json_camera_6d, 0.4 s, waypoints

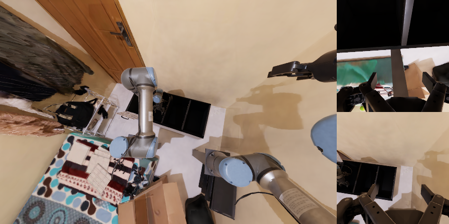R 420 -132 346, 16 -17 97, 98 15 -14, 88. L -125 21 1199, -9 83 55, 93 26 -25, 88. Camera 1598, -10 -33 -94
{"right": {"position": [0.420, -0.132, 0.346], "rotation": [0.119, -0.974, -0.191, 0.979, 0.147, -0.140], "gripper": 0.088}, "left": {"position": [-0.125, 0.021, 1.199], "rotation": [0.352, -0.487, 0.799, 0.932, 0.263, -0.251], "gripper": 0.088}}

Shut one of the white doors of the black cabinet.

{"right": {"position": [0.420, -0.132, 0.346], "rotation": [0.119, -0.974, -0.191, 0.979, 0.147, -0.140], "gripper": 0.088}, "left": {"position": [-0.108, 0.109, 1.328], "rotation": [0.339, -0.672, 0.658, 0.940, 0.277, -0.200], "gripper": 0.088}}
